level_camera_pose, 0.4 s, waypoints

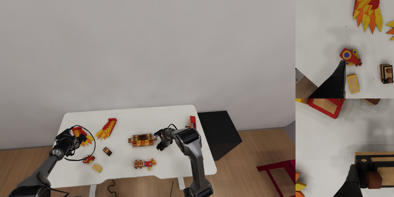R 111 1026 383, 0 100 2, 83 -1 55, 63. L -441 837 320, -24 94 26, 68 -3 73, 84. Camera 1073, -1 77 63, 100 1 0
R528757346500600502583499555063 L390709330476594526568497573084

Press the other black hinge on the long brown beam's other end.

R523745351497600506590500545022 L395714333481595524583503556084
